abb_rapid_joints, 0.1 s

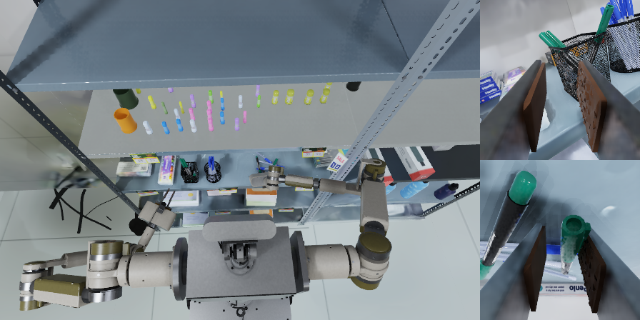R joints -32 67 -94 24 69 -102, 513 -136 20, 59 6 -81, -10 100 0, 23. L joints 72 27 -98 101 62 -134, 399 315 93, 92 -40 -1, -38 -87 -30, 21. Camera -111 4 1361, 47 -2 -88, -4 -100 0
T_ROB_R: MoveAbsJ [-31.9,66.7,-94.2,23.7,69.1,-101.9], vmax, fine, tool0;
T_ROB_R: g_MoveTo 23.0;
T_ROB_L: MoveAbsJ [72.0,27.2,-97.9,100.6,62.3,-133.9], vmax, fine, tool0;
T_ROB_L: g_MoveTo 21.4;

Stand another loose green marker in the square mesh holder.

T_ROB_R: g_MoveTo 17.6;
T_ROB_L: MoveAbsJ [72.0,27.2,-98.4,100.2,62.0,-133.4], vmax, fine, tool0;
T_ROB_L: g_MoveTo 21.8;
